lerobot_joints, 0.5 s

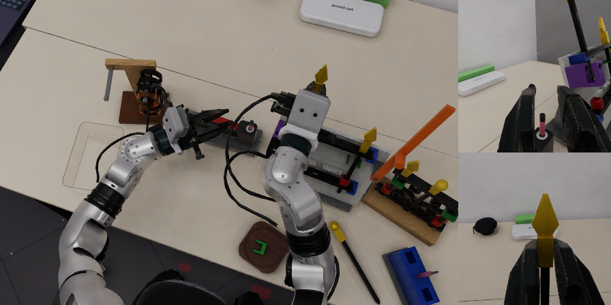R joints -76 -9 10 4 44 56 -53, 459 -58 286, 99 -6 -8, -6 -100 1, 13. L joints -40 40 -21 22 -50 -8 -39, 406 88 177, 63 -76 16, -77 -64 -4, 19. Camera 75 -34 922, 34 12 -93, 32 -95 0
{"right_j1.pos": -75.8, "right_j2.pos": -8.9, "right_j3.pos": 10.4, "right_j4.pos": 4.2, "right_j5.pos": 44.1, "right_j6.pos": 55.9, "right_j7.pos": -52.9, "right_grip.pos": 16, "left_j1.pos": -40.5, "left_j2.pos": 40.0, "left_j3.pos": -21.1, "left_j4.pos": 21.8, "left_j5.pos": -50.2, "left_j6.pos": -7.6, "left_j7.pos": -38.7, "left_grip.pos": 24}

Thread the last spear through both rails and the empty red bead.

{"right_j1.pos": -72.1, "right_j2.pos": -8.8, "right_j3.pos": 11.6, "right_j4.pos": 0.9, "right_j5.pos": 43.5, "right_j6.pos": 55.0, "right_j7.pos": -53.5, "right_grip.pos": 0, "left_j1.pos": -40.5, "left_j2.pos": 40.0, "left_j3.pos": -21.1, "left_j4.pos": 21.8, "left_j5.pos": -50.2, "left_j6.pos": -7.6, "left_j7.pos": -38.7, "left_grip.pos": 24}
